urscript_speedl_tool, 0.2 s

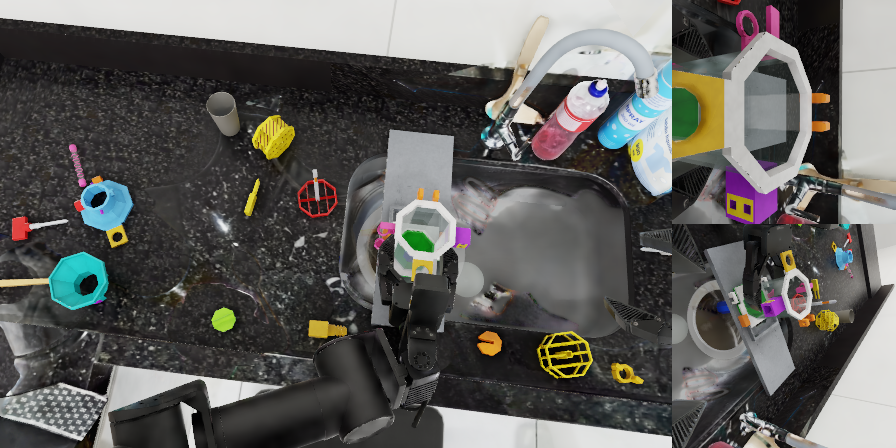R 379 673 157, -66 57 49, 59 -1 81, 102. L 139 822 236, 12 42 90, 99 0 -13, 78. Camera 884, 0 95 31, 100 0 0

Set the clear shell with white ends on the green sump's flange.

speedl(in_tool([0.000, 0.000, 0.000, 0.00, 0.00, 0.00]), a=5) # right
rq_move(0) # right
speedl(in_tool([0.008, 0.000, 0.018, 0.00, 0.00, 0.00]), a=5) # left
rq_move(103) # left
